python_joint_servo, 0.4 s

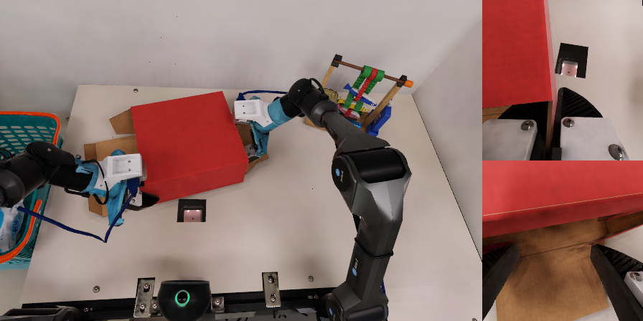R joints 7 124 -93 41 61 -105, 433 -77 34, 5 59 -81, 100 4 9, 91. L joints -3 90 -45 -50 56 112, 256 125 65, 5 -64 -77, -99 -12 3, 4. Camera 2 -1 711, 47 -12 -88, -5 -99 10
right.servo_j([0.128, 2.172, -1.626, 0.724, 1.057, -1.830])
right.gripper.move(0.091)
left.servo_j([-0.050, 1.566, -0.779, -0.871, 0.981, 1.958])
left.gripper.move(0.004)

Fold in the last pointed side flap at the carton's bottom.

right.servo_j([0.039, 2.163, -1.635, 0.730, 1.148, -1.890])
right.gripper.move(0.092)
left.servo_j([-0.050, 1.566, -0.779, -0.871, 0.981, 1.959])
left.gripper.move(0.000)
